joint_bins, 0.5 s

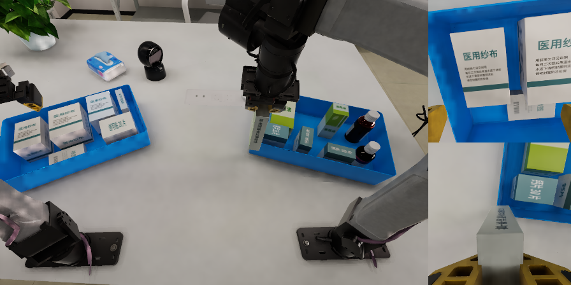R joints 46 93 97 -86 13 54, 239 -116 218, 25 -6 -97, -17 -99 2, 21. L joints 33 101 91 -72 2 13, 299 497 150, 12 3 -99, 35 -94 1, 94. Camera -82 -1 540, 58 -2 -82, -2 -100 1

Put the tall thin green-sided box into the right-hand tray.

86 124 125 132 122 96 0 121 109 118 130 132 134 255
